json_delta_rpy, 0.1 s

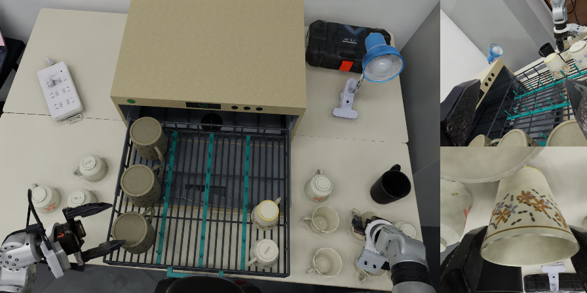R 283 -373 62, 40 -12 -91, 27 96 0, 64. L 194 185 292, 31 -95 5, -71 -26 -66, 71. Camera 78 -20 958, 40 3 -92, 7 -100 0

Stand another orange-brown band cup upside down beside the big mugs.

{"right": {"position": {"x": -1.0, "y": 2.6, "z": 7.2}, "rotation": {"roll": 2.8, "pitch": -0.4, "yaw": 0.4}, "grip": 0.59}, "left": {"position": {"x": 10.1, "y": -4.0, "z": -5.3}, "rotation": {"roll": -0.5, "pitch": 1.8, "yaw": -0.2}, "grip": 0.85}}
